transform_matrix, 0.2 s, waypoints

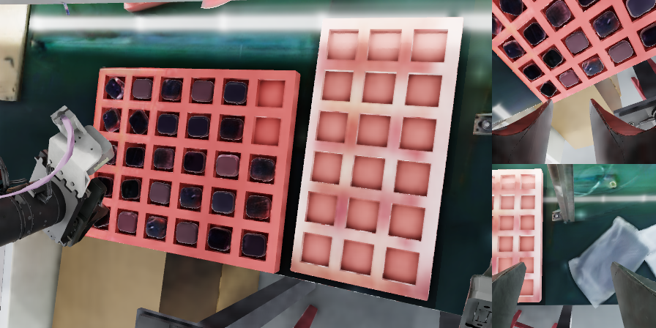R 269 -252 307, 82 -1 -57, -2 -100 -1, 87. L 247 286 204, 29 -4 -96, -55 -83 -13, 37. Camera 319 -169 723, 1 40 -92, 12 -91 -40
right matrix: 0.568 -0.020 0.823 0.269 -0.023 -1.000 -0.008 -0.252 0.822 -0.015 -0.569 0.307; gripper: 0.087
left matrix: 0.788 -0.546 0.285 0.247 -0.559 -0.828 -0.043 0.286 0.260 -0.125 -0.958 0.204; gripper: 0.037

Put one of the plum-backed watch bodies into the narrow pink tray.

left matrix: 0.643 -0.718 0.265 0.240 -0.737 -0.674 -0.038 0.300 0.207 -0.171 -0.963 0.180; gripper: 0.036
